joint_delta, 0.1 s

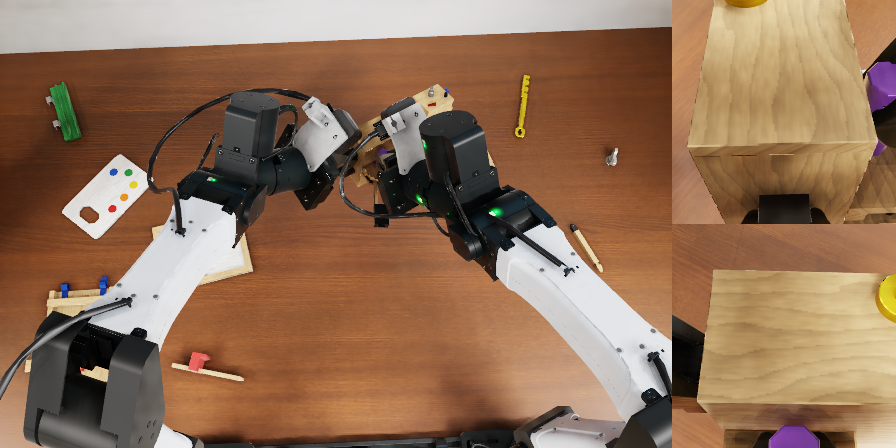R joints 25 85 63 -17 -6 -1, 390 -54 207, 66 41 -63, 49 -87 -5, 12. L joints -20 98 69 -11 34 25, 403 0 191, 40 -75 -53, -88 -48 1, 14. Camera 27 32 896, 37 -2 -93, -5 -100 0

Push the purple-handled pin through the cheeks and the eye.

R499500488513494505488 L501498497507503501486
